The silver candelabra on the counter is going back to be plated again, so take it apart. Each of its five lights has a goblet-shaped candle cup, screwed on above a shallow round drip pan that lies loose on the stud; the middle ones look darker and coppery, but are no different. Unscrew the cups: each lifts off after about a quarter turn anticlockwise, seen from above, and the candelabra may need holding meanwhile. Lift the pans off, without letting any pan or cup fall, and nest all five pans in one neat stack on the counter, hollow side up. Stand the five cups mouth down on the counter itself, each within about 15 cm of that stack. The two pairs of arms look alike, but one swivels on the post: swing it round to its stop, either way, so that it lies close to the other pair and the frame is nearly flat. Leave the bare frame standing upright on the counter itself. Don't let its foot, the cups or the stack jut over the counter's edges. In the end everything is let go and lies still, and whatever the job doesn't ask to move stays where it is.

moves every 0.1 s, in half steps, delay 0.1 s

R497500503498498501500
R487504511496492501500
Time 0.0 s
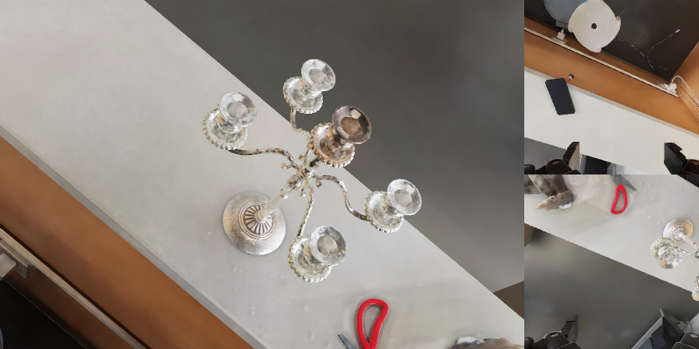C557 R633609323509588547402500518088 L395613361507589545402499517087

R469506526492484503500
R448512545486474503500
R425518562482464502500
R399526579475454503500
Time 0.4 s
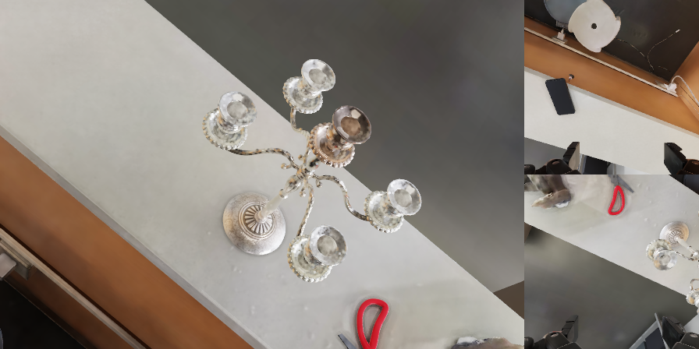C557 R630610326505589545401500512088 L395613361507589545402499517087

R374534591471444502500
R347542601468436499500
R320552602464432496500
R294560601463428492500
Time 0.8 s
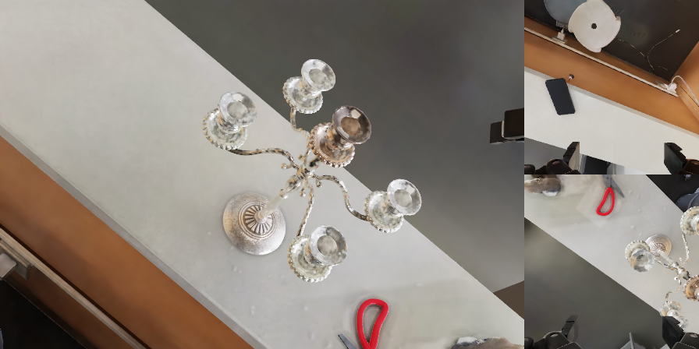C557 R616614336495594534400499490088 L395613361507589545402499517087

R272568594464426488500
R318554569473442491500
R309558555474442488500
R303562542476444486500
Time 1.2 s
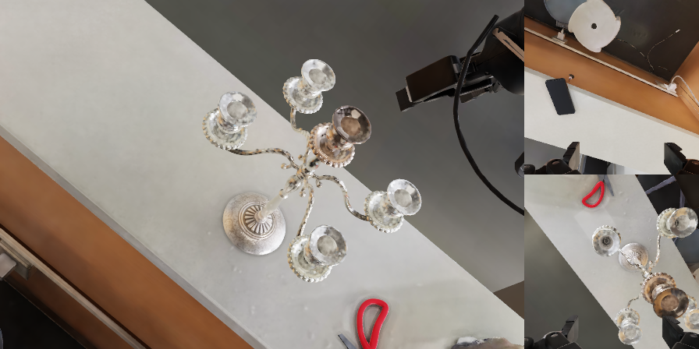C557 R592621347491598518407499462088 L395613361507589545402499517087

R286568533475442484500
R282572522476442481500
R295568511480446482500
R324560503484454485500
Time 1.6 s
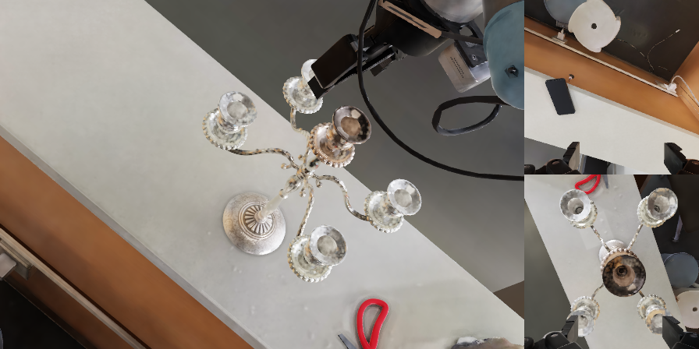C557 R568629352494600506419499442088 L395613361507589545402499517087

R367544498489466487500
R414528497493478492500
R450516497496488495500
R474508499499494498500
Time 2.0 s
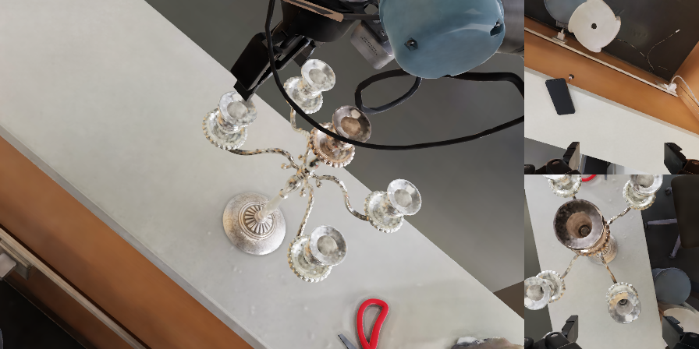C557 R550635352500600500429500429088 L395613361507589545402499517087

R487504500
R494502500
hold
hold
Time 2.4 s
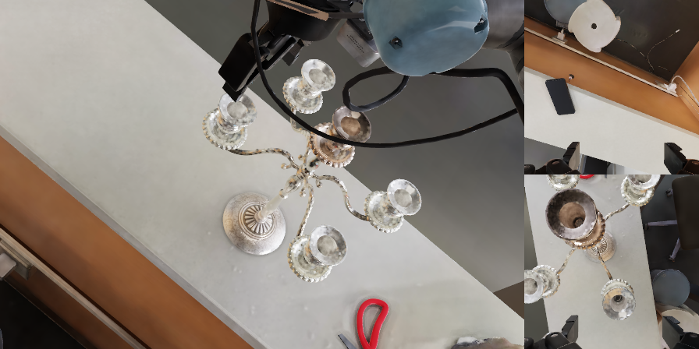C557 R548636352500600500430500428088 L395613361507589545402499517087

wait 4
L503500501
L512500509501498496500
L525502516499494492500
L544502528499492485500
L564504541498488477500
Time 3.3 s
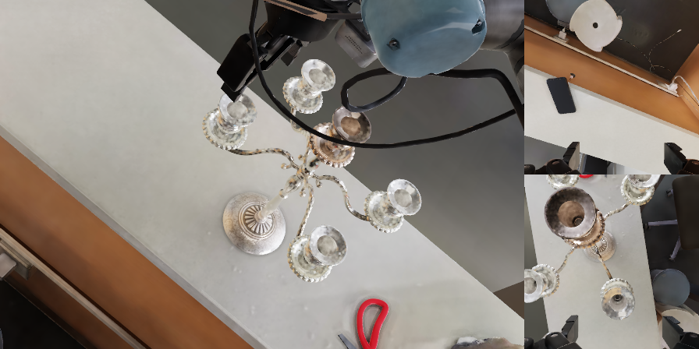C557 R548636352500600500430500428088 L396613362508589545401501516087

L585504552498484471500
L604506564498480465500
L622508572495478457500
L641510578491476452500
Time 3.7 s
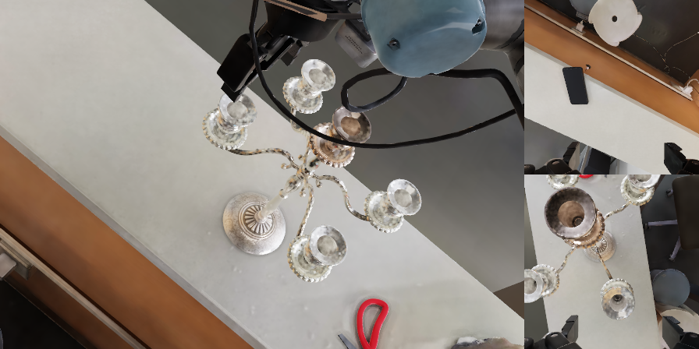C557 R548636352500600500430500428088 L405614368515588545401512510087

L657514581489474447500
L673518584486472443500
L686520583481470441500
L698524581477470436500
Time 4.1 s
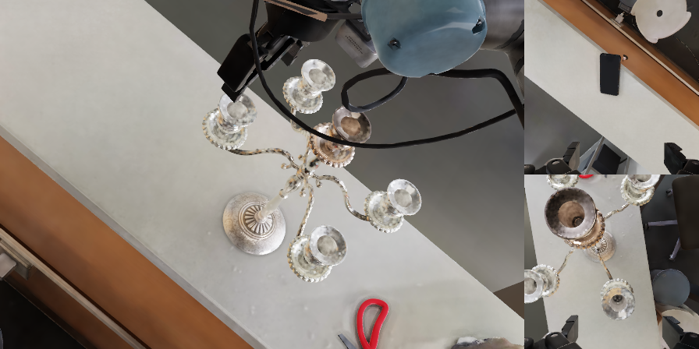C557 R548636352500600500430500428088 L423615378529585544406533499087

L707530576472470434500
L715534568466470431500
L720540560462470431500
L724544548456472431500
